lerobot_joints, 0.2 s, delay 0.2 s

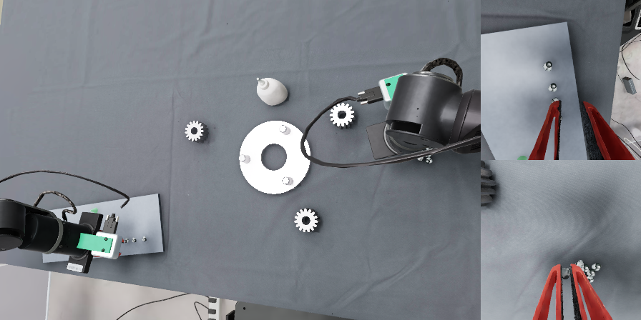R joints 18 136 -66 -23 -81 60, 379 -216 35, 0 4 -100, 25 -97 -4, 8. L joints -7 106 -41 16 72 27, 178 325 54, -25 -17 -95, -97 5 24, 19. Camera 298 -197 703, 8 36 -93, 3 -93 -36
{"right_j1.pos": 17.9, "right_j2.pos": 135.7, "right_j3.pos": -65.5, "right_j4.pos": -22.6, "right_j5.pos": -80.9, "right_j6.pos": 60.1, "right_grip.pos": 8, "left_j1.pos": -7.1, "left_j2.pos": 106.4, "left_j3.pos": -40.8, "left_j4.pos": 16.0, "left_j5.pos": 72.0, "left_j6.pos": 26.8, "left_grip.pos": 20}

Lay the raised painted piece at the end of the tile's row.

{"right_j1.pos": 17.0, "right_j2.pos": 133.2, "right_j3.pos": -50.4, "right_j4.pos": -28.9, "right_j5.pos": -64.1, "right_j6.pos": 77.5, "right_grip.pos": 0, "left_j1.pos": -9.1, "left_j2.pos": 116.9, "left_j3.pos": -66.0, "left_j4.pos": -30.0, "left_j5.pos": 64.5, "left_j6.pos": 73.9, "left_grip.pos": 21}
